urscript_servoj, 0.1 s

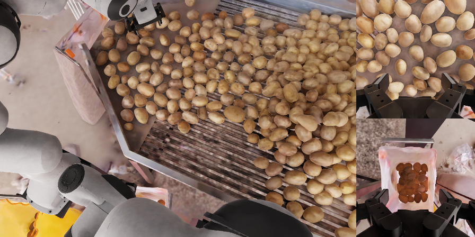R joints 65 -6 26 -159 10 139 110, -12 18 95, -6 -24 -97, -95 -28 13, 85. L joints 20 15 -26 -121 11 144 74, 608 239 183, 16 -2 -99, -73 67 -13, 85. Camera 34 -153 995, 32 15 -93, 42 -91 0
servoj([1.1362, -0.1065, 0.4620, -2.7700, 0.1694, 2.4274, 1.9253]) # right
rq_move(1) # right
servoj([0.3495, 0.2664, -0.4620, -2.1199, 0.1918, 2.5087, 1.2844]) # left
rq_move(0) # left

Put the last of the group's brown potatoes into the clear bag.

halt
